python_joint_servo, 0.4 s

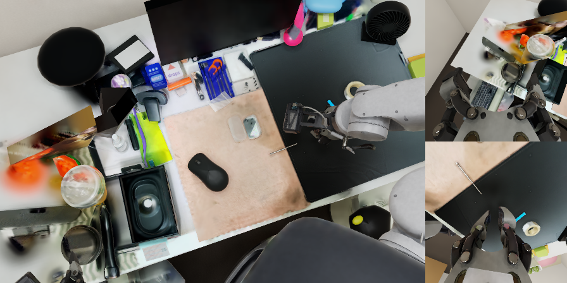R joints -32 15 -8 -128 -27 10 32, 216 -403 71, 28 4 -96, 45 -89 10, 17. L joints 88 -83 -93 -127 79 -6 -65, 459 248 231, 81 -10 -57, -14 -99 -2, 121. Camera 225 5 1162, 15 -19 -97, -78 -63 0
right.servo_j([-0.567, 0.258, -0.148, -2.237, -0.463, 0.181, 0.558])
right.gripper.move(0.017)
left.servo_j([1.536, -1.457, -1.627, -2.223, 1.371, -0.108, -1.130])
left.gripper.move(0.121)

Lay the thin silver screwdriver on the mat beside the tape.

right.servo_j([-0.558, 0.166, -0.077, -2.216, -0.547, 0.011, 0.679])
